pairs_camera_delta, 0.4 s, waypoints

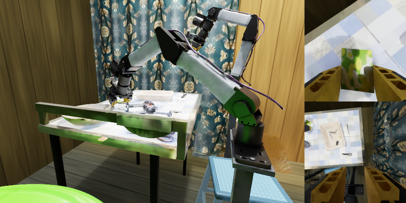R 277 -342 1068, -45 81 38, 40 -20 90, 35. L -178 6 855, -30 70 64, 83 -14 54, 56. Camera 227, 0 -97 -24

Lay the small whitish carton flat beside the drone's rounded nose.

R: position x=-4 y=+6 z=+1 rotation rx=+0.5 ry=-2.0 rz=-1.4 grip=-1 | L: position x=+0 y=-6 z=-1 rotation rx=-0.1 ry=+0.0 rz=+0.0 grip=-8
